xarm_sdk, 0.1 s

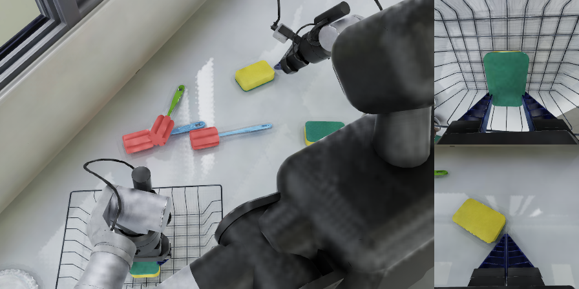R 571 -262 23, 57 30 -77, 47 -88 0, 3. L 221 357 46, 1 6 -100, -48 -88 -6, 58. Camera -130 373 1070, 45 -27 -85, -52 -86 0
right.set_servo_cartesian([571.3, -261.8, 22.8, 179.9, -39.9, 28.0])
right.set_gripper_position(28)
left.set_servo_cartesian([220.5, 357.4, 46.4, -176.8, 1.0, -28.5])
left.set_gripper_position(479)

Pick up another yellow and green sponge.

right.set_servo_cartesian([562.8, -239.4, 21.5, 179.8, -40.0, 28.4])
right.set_gripper_position(26)
left.set_servo_cartesian([220.5, 358.7, 34.1, -176.7, 1.1, -28.4])
left.set_gripper_position(243)
